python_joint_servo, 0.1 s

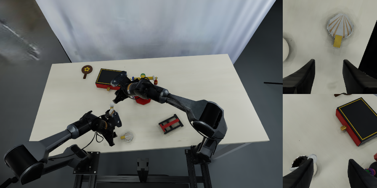R joints 56 100 -84 -5 36 10, 288 96 246, 44 51 -74, 75 -67 -2, 45. L joints -40 65 -26 -14 42 39, 122 146 99, 10 -28 -95, -94 -33 0, 35. Camera -161 4 934, 53 -2 -85, -5 -100 -1
right.servo_j([0.983, 1.749, -1.472, -0.088, 0.631, 0.182])
right.gripper.move(0.045)
left.servo_j([-0.697, 1.132, -0.451, -0.249, 0.736, 0.672])
left.gripper.move(0.035)

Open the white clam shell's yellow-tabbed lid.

right.gripper.move(0.044)
left.servo_j([-0.764, 1.209, -0.474, -0.218, 0.707, 0.680])
